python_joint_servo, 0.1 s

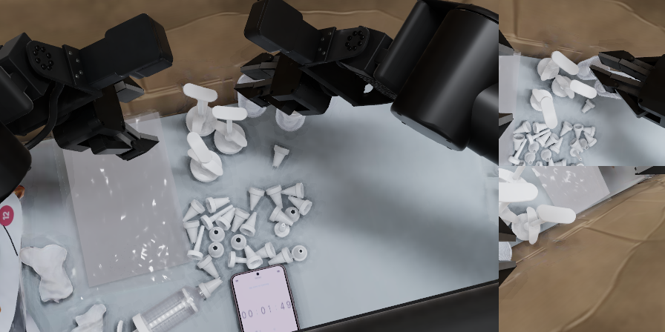R joints -25 -30 47 -102 -22 52 22, 451 -24 118, 33 58 -74, 87 -50 0, 19. L joints -53 50 -70 -116 22 56 -46, 408 119 193, 4 -42 -91, -100 -9 0, 54. Camera 160 45 921, 22 -5 -97, -22 -98 0
right.servo_j([-0.432, -0.524, 0.823, -1.777, -0.379, 0.899, 0.379])
right.gripper.move(0.019)
left.servo_j([-0.920, 0.881, -1.228, -2.025, 0.380, 0.973, -0.809])
left.gripper.move(0.054)

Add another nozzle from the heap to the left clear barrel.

right.servo_j([-0.437, -0.524, 0.824, -1.774, -0.378, 0.897, 0.381])
right.gripper.move(0.025)
